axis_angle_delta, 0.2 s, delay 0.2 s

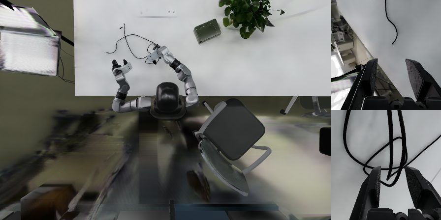R 362 83 62, 28 34 -90, 75 51 43, 33. L 259 332 155, 68 34 -65, -60 -25 -76, 40. Camera -4 17 1333, -3 0 -100, 0 -100 0

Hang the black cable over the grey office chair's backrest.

right position: 0.2 0.1 -0.6; rotation: -0.85 -0.52 0.00 2.3; gripper: 0.0
left position: 0.0 0.0 0.0; gripper: 4.1
